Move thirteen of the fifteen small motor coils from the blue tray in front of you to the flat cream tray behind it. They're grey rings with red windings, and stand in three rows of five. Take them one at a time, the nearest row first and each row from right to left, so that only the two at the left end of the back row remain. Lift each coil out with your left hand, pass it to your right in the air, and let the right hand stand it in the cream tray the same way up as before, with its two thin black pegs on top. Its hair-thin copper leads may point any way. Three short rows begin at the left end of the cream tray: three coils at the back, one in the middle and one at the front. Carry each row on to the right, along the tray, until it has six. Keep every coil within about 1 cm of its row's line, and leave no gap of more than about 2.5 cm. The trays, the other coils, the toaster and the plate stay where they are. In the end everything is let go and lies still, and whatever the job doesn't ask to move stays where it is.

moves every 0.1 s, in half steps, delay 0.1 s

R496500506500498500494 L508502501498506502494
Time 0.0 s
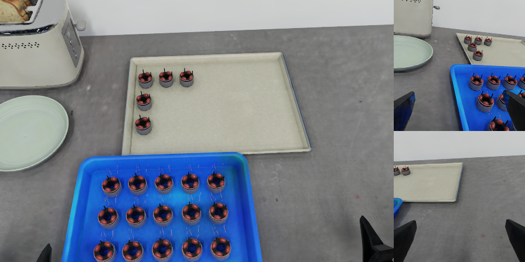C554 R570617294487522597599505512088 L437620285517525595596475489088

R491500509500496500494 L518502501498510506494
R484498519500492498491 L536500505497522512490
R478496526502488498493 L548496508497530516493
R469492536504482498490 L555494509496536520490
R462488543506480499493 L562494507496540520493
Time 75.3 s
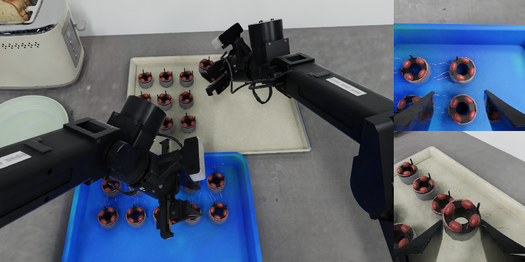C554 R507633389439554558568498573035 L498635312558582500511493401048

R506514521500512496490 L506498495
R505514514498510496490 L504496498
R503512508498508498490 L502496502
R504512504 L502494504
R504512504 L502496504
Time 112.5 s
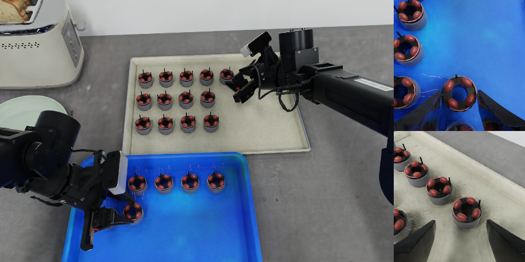C554 R522636387441555559569497572050 L469639310555583501511494401035

R481484440500472500500 L519446518500500494490
R477490440500470500500 L528468526499500494490
R472488431502466500500 L537482541497500494490
R473486442504470502500 L535484539
R471486439504470502500 L533484541
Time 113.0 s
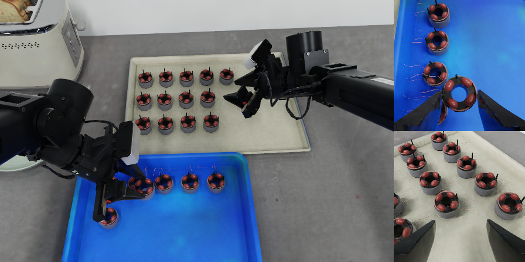C554 R519634373429556544552498586050 L474632318556583502511495401035

R472488431504466502500 L538484549
R475488440504470502500 L533486541
R473488438504470502500 L533486539
R472488429502468500500 L536486547
R475488438502470502500 L533486539
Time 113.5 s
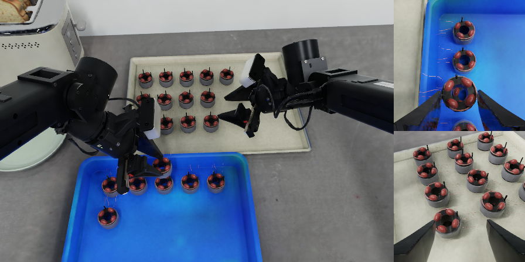C554 R515633360421555528532498595050 L482631329556583502511495401035

R475488440502470502500 L528488528
R479490442502472502500 L524486528
R479488442502474502500 L524488530
R483488460502482504500 L515488515
R487488469502484502500 L513488511
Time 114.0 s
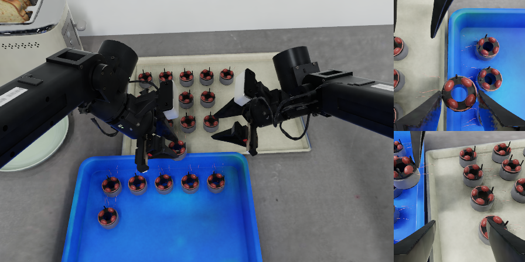C554 R511633348417555512514498599050 L487631337556583502511495401035

R489488469502486502500 L513488513
R487488467502486502500 L515488513
R486488473502486504500 L511490509498502496490
R490490477502488504500 L509490509
R493490483500492504500 L508490505
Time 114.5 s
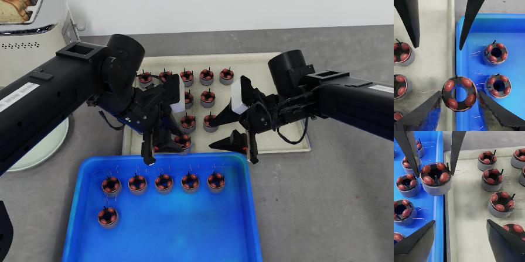C554 R510632343417555506505497600050 L490631340556583501511494401035

R491490483500492502500 L508488505
R490490479500492502500 L509488507
R490490477502490504500 L509488509
R492488481502492504500 L508490505
R495488490502494504500 L506490500
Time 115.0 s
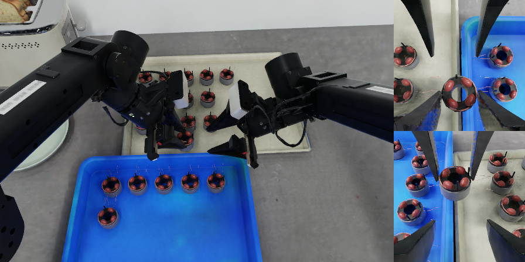C554 R509633340417555502501498600050 L491631342556583501511494401035

R495488492 L504490498
R495488494 L504488500
R495488494 L504488500
R495488494 L504490500
R496490496 L504492498
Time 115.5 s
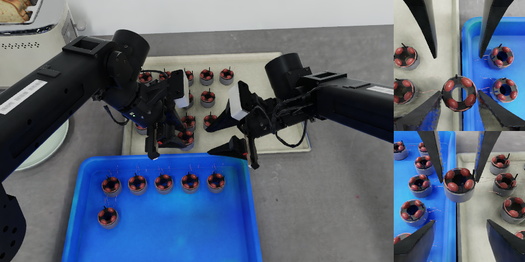C554 R509632339416554501500497600050 L491631342556583501511494401035

R498494498 L504492498
L502494500
L500496500
hold
hold
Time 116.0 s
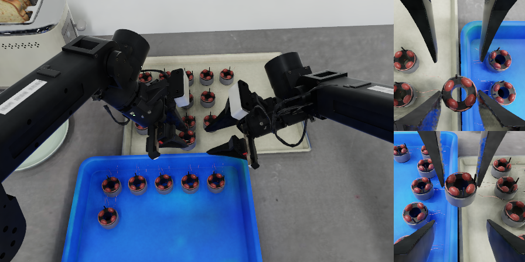C554 R509631339416554501499497600050 L492630342557582500510493401035

hold
R488504499
R478508498
R466510499
R462514501
R468516503
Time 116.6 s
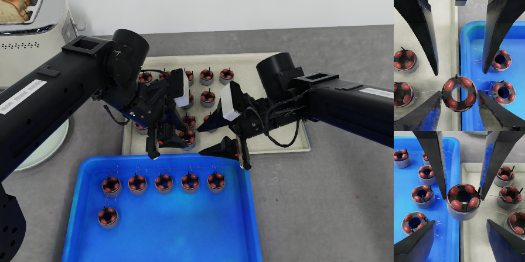C554 R504631338415553500497496600050 L492630342557582500510493401035

R476512504
R492510505498504496470
R500510506498504496470
R502512504498504496482
R502512502496502498486
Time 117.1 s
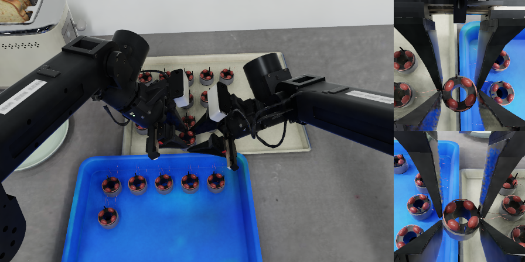C554 R500631338415553500497496600035 L492630342558582500510493401035

R502512502496502498486
R502512502496502498486
R504512502
R504510500
R504508500 L500498502500500500514
